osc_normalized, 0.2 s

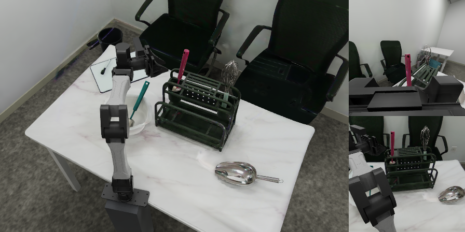R 488 -64 303, 48 -87 -5, -87 -48 8, 48. Camera -473 -314 1302, 58 12 -81, 21 -98 0

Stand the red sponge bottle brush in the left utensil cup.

[-0.002, -0.002, -0.001, -0.001, 0.001, -0.005, -0.30]
